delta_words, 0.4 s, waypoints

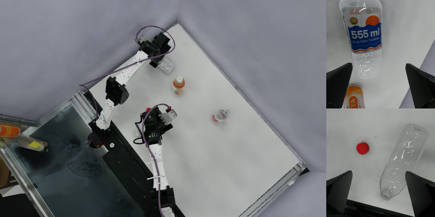R -47 1138 142, 19 85 50, 60 30 -74, 92. L -11 1133 510, 2 90 43, 61 -35 71, 91. Camera 1247, 0 98 18, 100 0 0

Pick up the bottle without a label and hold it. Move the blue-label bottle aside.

R left 36 down 8 near 42 tipnear 6 cw 20 tipright 10 close 1 L right 2 up 3 tipaway 0 open 1
